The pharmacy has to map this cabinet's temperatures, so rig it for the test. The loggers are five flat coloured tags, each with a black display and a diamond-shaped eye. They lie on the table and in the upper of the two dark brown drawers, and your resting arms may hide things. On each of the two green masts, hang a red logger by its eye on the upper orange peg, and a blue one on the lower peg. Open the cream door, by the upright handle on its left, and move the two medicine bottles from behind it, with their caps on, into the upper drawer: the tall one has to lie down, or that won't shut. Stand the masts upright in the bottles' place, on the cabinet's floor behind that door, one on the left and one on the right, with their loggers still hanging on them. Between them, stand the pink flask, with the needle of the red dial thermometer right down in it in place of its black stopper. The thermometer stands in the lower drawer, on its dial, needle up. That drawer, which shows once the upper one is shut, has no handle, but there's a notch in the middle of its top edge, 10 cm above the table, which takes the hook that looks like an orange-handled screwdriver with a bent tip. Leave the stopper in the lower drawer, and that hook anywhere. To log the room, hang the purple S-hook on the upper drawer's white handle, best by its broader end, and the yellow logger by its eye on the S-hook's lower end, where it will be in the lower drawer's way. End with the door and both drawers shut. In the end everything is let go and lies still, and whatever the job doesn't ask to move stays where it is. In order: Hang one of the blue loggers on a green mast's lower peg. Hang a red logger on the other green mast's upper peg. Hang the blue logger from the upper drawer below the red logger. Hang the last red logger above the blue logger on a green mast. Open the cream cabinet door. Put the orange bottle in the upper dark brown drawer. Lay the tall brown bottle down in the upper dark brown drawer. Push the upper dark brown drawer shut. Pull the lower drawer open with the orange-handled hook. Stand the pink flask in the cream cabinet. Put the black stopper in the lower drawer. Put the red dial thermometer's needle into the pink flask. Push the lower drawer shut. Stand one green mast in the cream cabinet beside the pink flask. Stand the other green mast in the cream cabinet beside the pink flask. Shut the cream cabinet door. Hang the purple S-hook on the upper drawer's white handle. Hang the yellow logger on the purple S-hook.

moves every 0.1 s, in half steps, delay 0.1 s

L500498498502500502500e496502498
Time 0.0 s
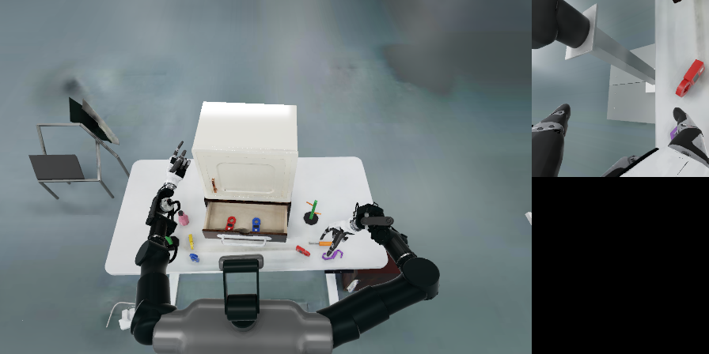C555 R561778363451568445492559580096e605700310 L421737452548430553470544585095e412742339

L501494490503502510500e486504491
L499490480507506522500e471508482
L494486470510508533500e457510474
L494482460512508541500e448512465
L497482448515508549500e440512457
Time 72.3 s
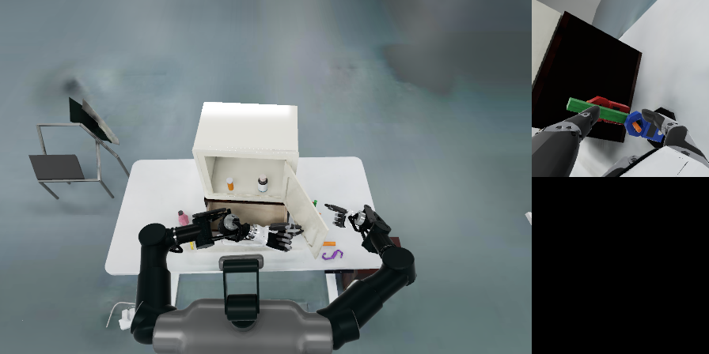C555 R571789412424531557550584520041e599714322 L537741364591460509541591494016e417727346

L525498517
L517498511
L506490502
L496482494e494476504
L487468487e482468503
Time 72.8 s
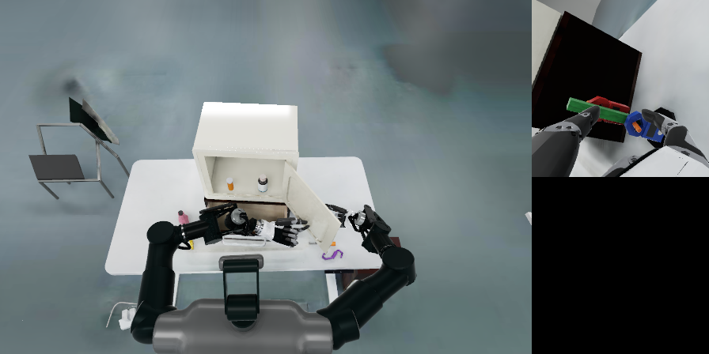C555 R571789412424531557550584520041e599714322 L541739367591460510541591492016e423726347

L479462487
L480466491
L486474493
L494488496
L498496498
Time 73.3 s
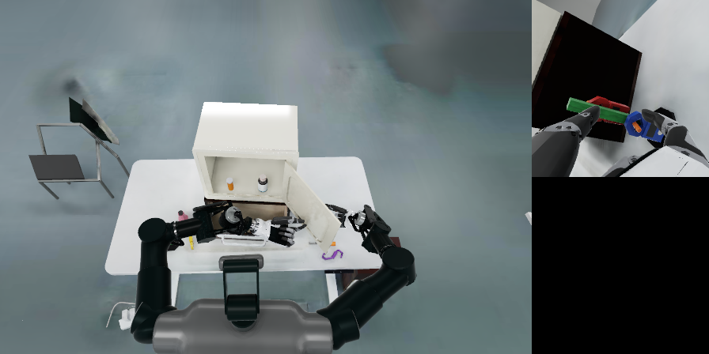C555 R571789412424531557550584520041e599714322 L537732365591460510540591492016e419720347

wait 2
L500498500e500496500
L498492504508500500500e498494500
L498486508518500499500e496492500
L495476512528502496500e494488500
L493468512536502496500e492486500
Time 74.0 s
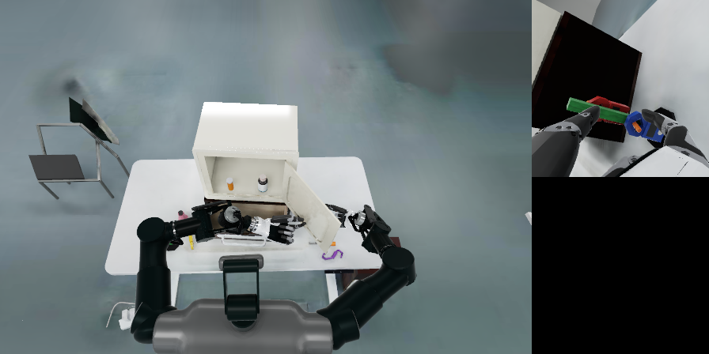C555 R571789412424531557550584520041e599714322 L537730366591459506541591500016e418719347

L491466512542504496500e490482499
L489460509548506495500e490480499
L488462507552508497500e488478497
L486462503556510499500e488476497
L484464497560512499500e488474497
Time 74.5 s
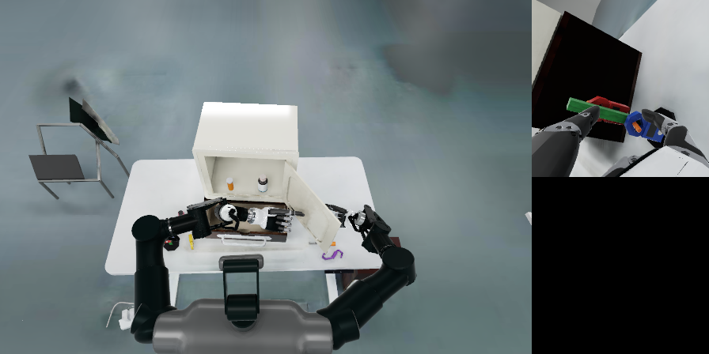C555 R571789412424531557550584520041e599714322 L534721368589458482546581536016e416715347

L482468495562512501500e486474495
L480476491564514506500e486474495
L479482487564518508500e486474495
L477490487563518512500e486472493
L474500493561516515500e486474493
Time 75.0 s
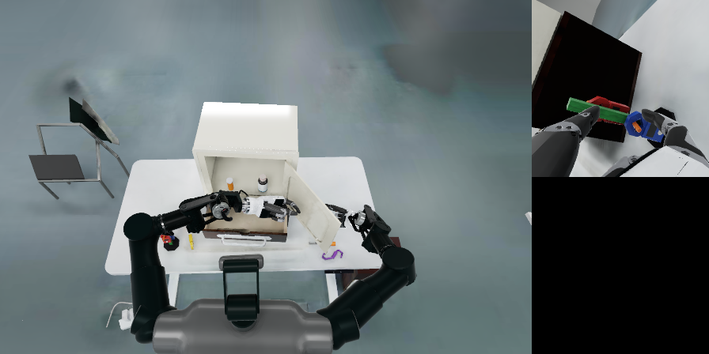C555 R571789412424531557550584520041e599714322 L529715365585482451551552569016e412708346

L472506494559516517500e488474493
L470510498555516519500e488476491
L470516502551514521500e488476491
L467518508547512523500e490478491
L467520512543512522500e490482493
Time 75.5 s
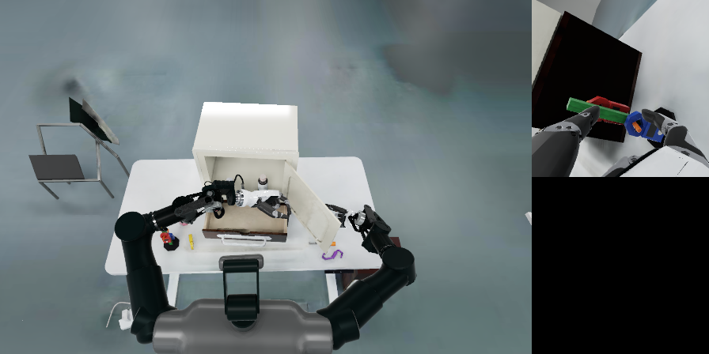C555 R571789412424531557550584520041e599714322 L522719364576526441555522580016e409702344

L469516516537510520500e492484494
L471512518531506518500e492486494
L475510517525504513500e492488494
L481506513517502511500e494492496
L490504505510502507500e498494498
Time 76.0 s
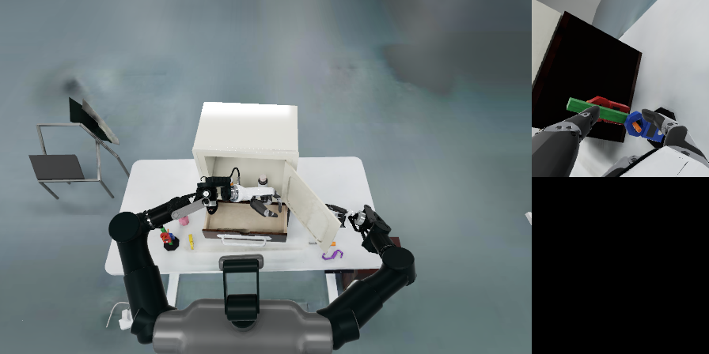C555 R571789412424531557550584520041e599714322 L514724368566554447559508581016e407699343

L496500502e498496498
hold
hold
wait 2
L500502500502500502500e500498500
L498508504506502504500e502498500
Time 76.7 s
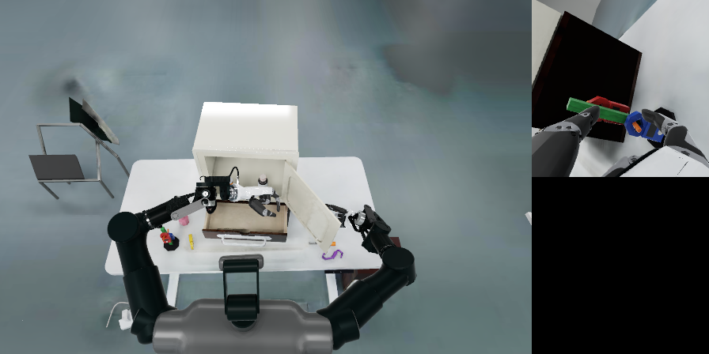C555 R571789412424531557550584520041e599714322 L513724369564557449559506581016e407698342

L494518508510502509500e502500500
L491524512513504511500e504502502
L489532515519504515500e504502502
L485538519521504517500e506504502
L481544521525508521500e506504504
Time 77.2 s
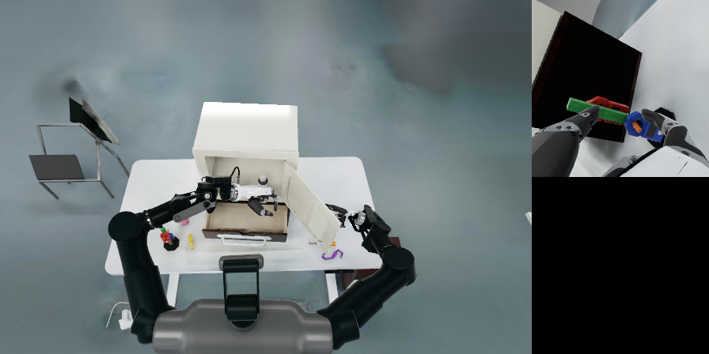C555 R571789412424531557550584520041e599714322 L511729373557570456560501580016e408698343

L477548525527508526500e508504504
L474548533529508526500e508504504
L468548538531508528500e508504504
L464546540530506532500e508506504
L462542544532506534500e510506505
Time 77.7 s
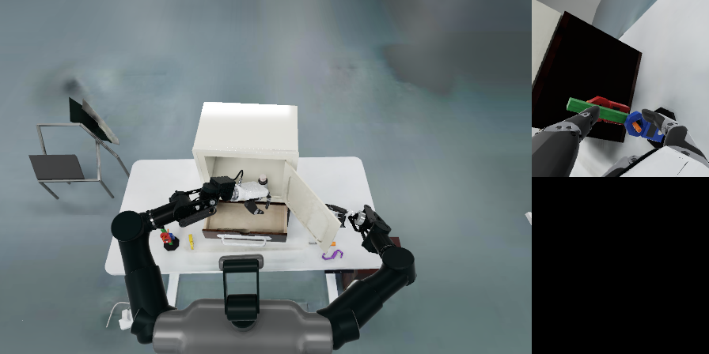C555 R571789412424531557550584520041e599714322 L502742382534591475567495575016e409699343

L459538548532508534500e510506505
L455534550532508534500e508504504
L453528553532506536500e508504504
L453520551532504536500e510506505
L455512552532504534500e508506504
